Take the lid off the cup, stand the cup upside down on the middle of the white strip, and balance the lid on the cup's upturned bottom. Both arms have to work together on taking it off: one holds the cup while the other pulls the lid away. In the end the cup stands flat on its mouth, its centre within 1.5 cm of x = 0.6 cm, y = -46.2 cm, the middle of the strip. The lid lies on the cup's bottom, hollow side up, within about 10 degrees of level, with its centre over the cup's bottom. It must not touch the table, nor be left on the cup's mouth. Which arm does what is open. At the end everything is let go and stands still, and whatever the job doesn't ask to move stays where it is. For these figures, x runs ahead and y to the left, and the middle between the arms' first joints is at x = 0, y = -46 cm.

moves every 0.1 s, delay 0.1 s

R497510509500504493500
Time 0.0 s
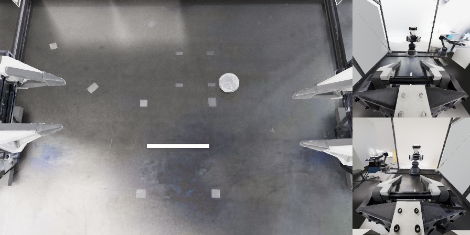C574 R545593275400495494495498600060 L465593282600501502502499400060

R494520519500507485500
R492524526500510480500
R491523529500511480500
R491523528499510480500
R491523528498510480500
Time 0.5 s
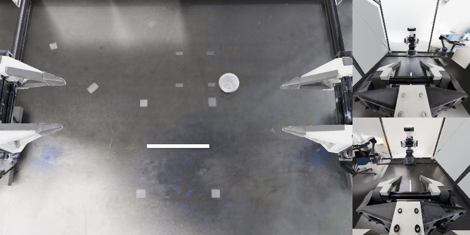C574 R543603283402520505505498600060 L465593282600501502502499400060

R491523528498510479500
R491523527497510479500
R491524527497509479500
R491524527497508480500
R491523528496508480500
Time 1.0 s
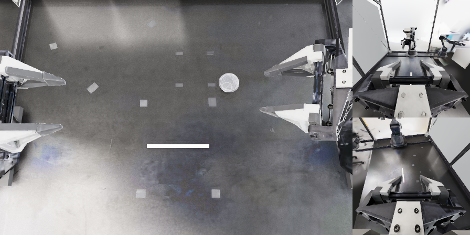C574 R540616294416551517519499598060 L465593282600501502502499400060

R492523527495508480500
R492524526495508481500
R492524526495507481500
R492525526494507481500
R492525526493507481500
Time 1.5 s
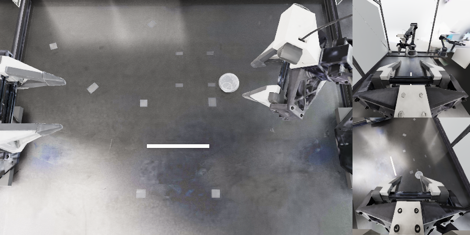C574 R537630305440577520530499595060 L465593282600501502502499400060

R492525524493506481500
R492526522493506481500
R493525519493505482500
R495521517494504485500
R495516514495503488500
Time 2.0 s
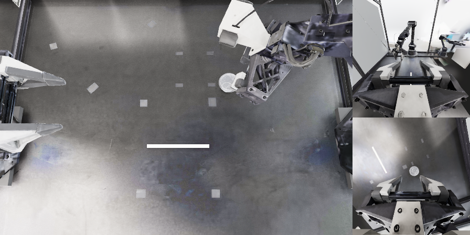C574 R535644314469594514538498593060 L465593282600501502502499400060

R496507510497502494500
R496504507498501496500
R497504506498501496500
R497504505498501496500
R497503505498501496500
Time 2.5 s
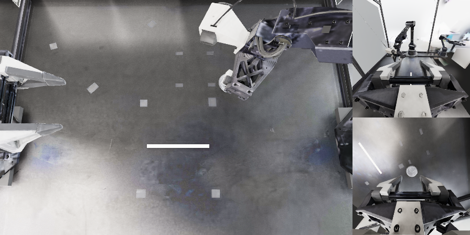C574 R535651316482598509540498592060 L465593282600501502502499400060

R497501505499500497500
R497500505499500498500
R497501505499501498500
R497500505499501498500
R497497505
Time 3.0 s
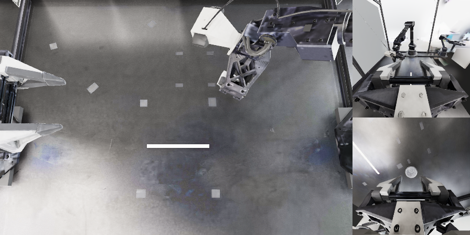C574 R535655317490599506541498591060 L465593282600501502502499400060

R497494504
R497492504
R497492503
R497493503
R497493503
R498493503
R499494502
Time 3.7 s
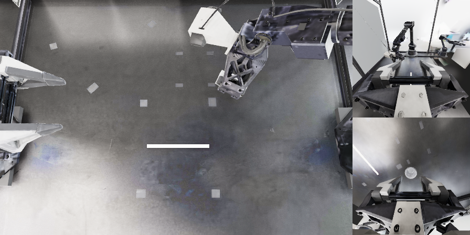C574 R535655318491599506541498591060 L465593282600501502502499400060

R499494501
R498496501
R498498500
hold
hold
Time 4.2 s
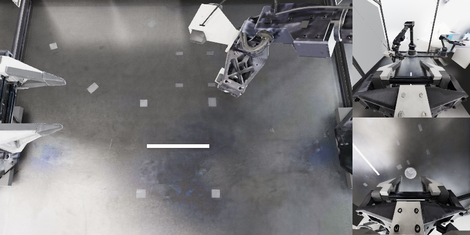C574 R534654318490599506541498591060 L465593282600501502502499400060

hold
R500513498498499496500
R500525497497499493500
R502532496496499491500
R502531497496499491500
R501523498497500494500
R501516498498500496500
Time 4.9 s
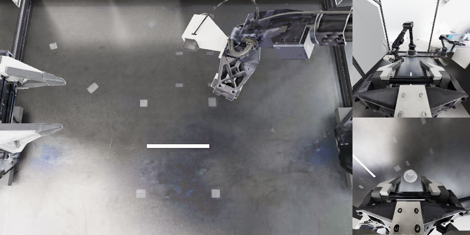C574 R534662318498600503541499591060 L465593282600501502502499400060

R501509498499499497500
R501506499
R501505499
R502505499
R502505498
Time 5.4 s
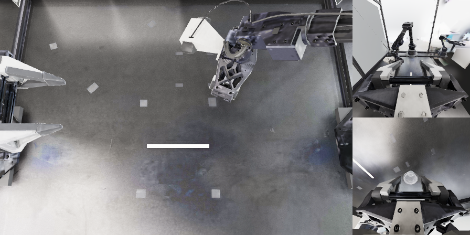C574 R534664318500600502541499591060 L465593282600501502502499400060

R502505498
R502504498
R502503499
R501502499500500499479
R500500499500500500479
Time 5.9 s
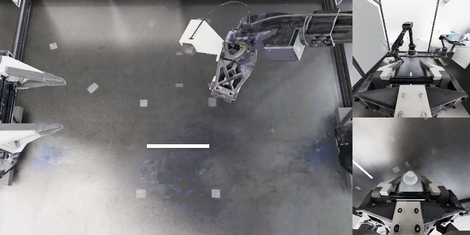C574 R534665318501600501541498591056 L465593282600501502502499400060

R500500499500500500488
R500500499500500500492
R500500499500500500492
R501501499500500500492
R500489498
R499478497
R497470497503499508490
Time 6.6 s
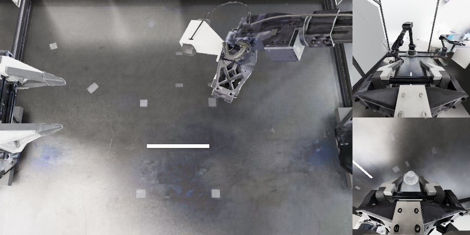C574 R535664317502600501540498592047 L465593282600501502502499400060

R493466498507499517490
R494469495509498521490
R496471493509498521490
R495473491509497522490 L506502500492500502500
R495474491509497522490 L513503499485500503500
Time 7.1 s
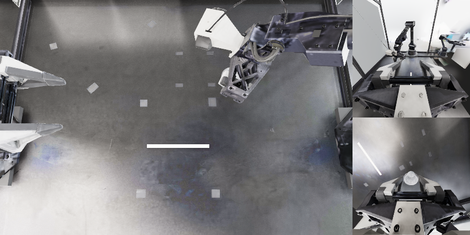C574 R533652315478597511538499592047 L466593282600502502502498400060

R494475489509496522490 L518503499480500504500
R494475488508496521490 L520499498479500503500
R494476487508496521490 L520497498479499502500
R494477487508496521490 L520497498479499502500
R494479486507495521490 L521496498479499502500
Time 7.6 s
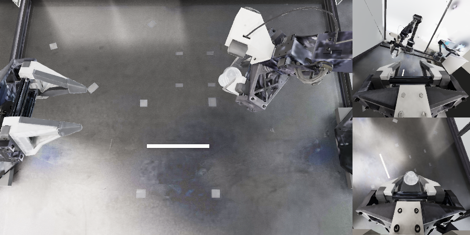C574 R530641310447583520533499594047 L473597282600509501504468405060

R493479485507495522490 L521497498479498503500
R493480485506495522490 L520497498480498503500
R492480484506495522490 L520497498479498503500
R492481483506495521490 L520496498480497502500
R493482483506495521490 L520497498480497502500
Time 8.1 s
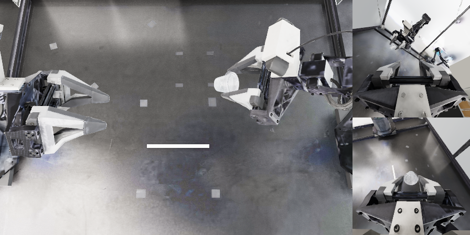C574 R527632304422559521526499597047 L481600282599516501511439422060

R493482482505495522490 L520497497479497502500
R493483482505495522490 L520496498480497503500
R493484482504494521490 L520496498481496503500
R493484481504494521490 L520496498481496503500
R494486481503494521490 L520496498480495503500
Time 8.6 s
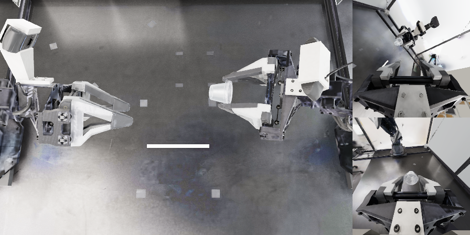C574 R523623296405528517517499598047 L489603282597524501520418446060

R494486480503494521490 L520495497480495502500
R494487480502494521490 L520495497480495502500
R494488480502494521490 L520496497480495502500
R494488480502494521490 L520495497480495502500
R495489481501494519490 L519494497482495502500
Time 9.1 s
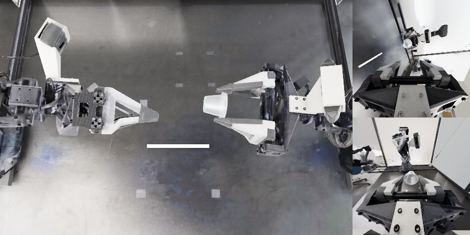C574 R520616287400494508508499600047 L497605281595531501530407477060

R497493486500496514490 L514493498488497501500
R497494490500497511490 L513493499492498500500
R497494492500498509490 L513493498495499499500
R497495494500498507490 L512492498497499498500
R497497494500498506490 L511491499498499498500
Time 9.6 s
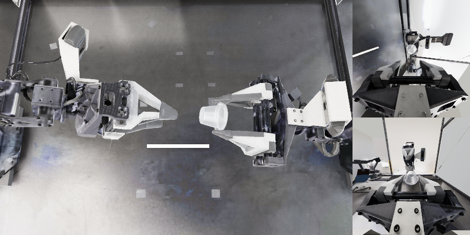C574 R519612281403475502503500600047 L503607281594535500535406495060

R497498495500498505490 L511491498498500498500
R498497495500498506490 L511491498497500498500
R498497495500498506490 L510490498497500498500
R498498496500499504490 L508490498
R499499497 L505490498
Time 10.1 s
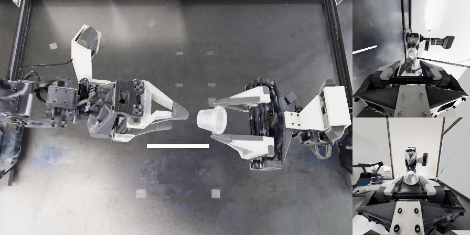C574 R518610279405467500500500600047 L506608281593536500536407500060

R499500498 L503489499500500497500
L502489499500500497500
L502489499
L502489499501500497500
L502490499
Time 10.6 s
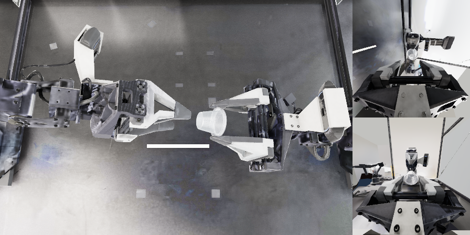C574 R518610279406467500500500600047 L507608281594535500535406500060

L501492498
L500494499
L499496500
L499497500
hold
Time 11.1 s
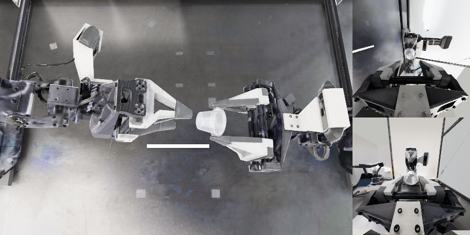C574 R517610279406466500500500600047 L508606280594534500534406500060

hold
hold
hold
L511506502
L522514503500501501500
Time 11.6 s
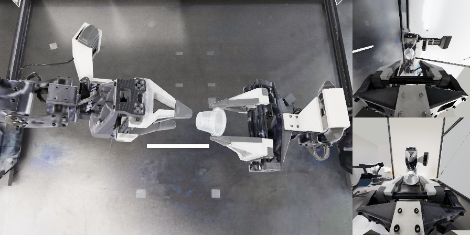C574 R517610279406466500500500600047 L508605280594533500533406500060

L526517504
L525516503
L520511506
L515510507
L509506506
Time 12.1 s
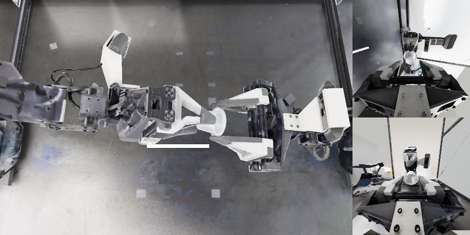C574 R517610279406466500500500600047 L517610279594534498533406499060

L504505505
L502504505
L502503505
L501504504
L501503504
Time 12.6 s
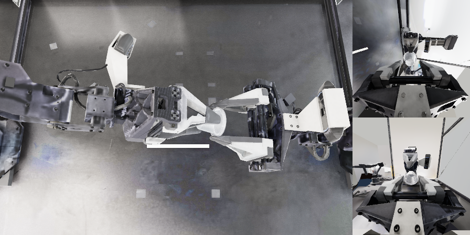C574 R517610279406466500500500600047 L518610280594533499533406499060

L501503504500499501463
L501503504500499501463
L501502503500499501476
L500501503500499500492
L500501503500499500492
